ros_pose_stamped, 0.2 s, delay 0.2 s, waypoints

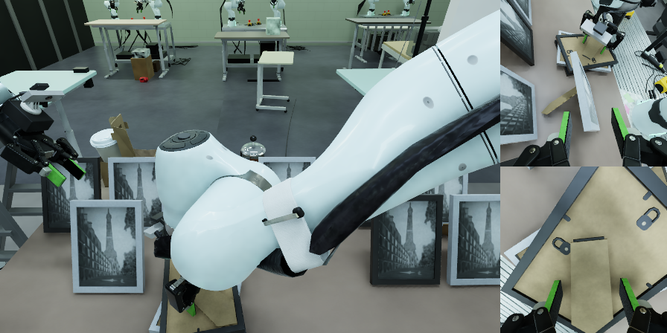R 268 134 46, -1 2 -100, 79 -62 -2, 72. L 417 416 229, -34 -73 -59, -92 14 36, 53. Camera -68 47 565, 84 0 -54, 0 -100 0
right_pose: {position: {x: 0.2683, y: 0.1344, z: 0.0460}, orientation: {x: -0.899, y: -0.437, z: -0.001, w: 0.009}}
right_gripper: {position: 0.0719}
left_pose: {position: {x: 0.4172, y: 0.4159, z: 0.2288}, orientation: {x: 0.640, y: -0.623, z: 0.147, w: 0.426}}
left_gripper: {position: 0.0525}

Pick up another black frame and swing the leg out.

right_pose: {position: {x: 0.2703, y: 0.1344, z: 0.0480}, orientation: {x: -0.899, y: -0.437, z: -0.002, w: 0.009}}
right_gripper: {position: 0.0092}
left_pose: {position: {x: 0.4174, y: 0.4152, z: 0.2285}, orientation: {x: 0.639, y: -0.623, z: 0.147, w: 0.426}}
left_gripper: {position: 0.0524}
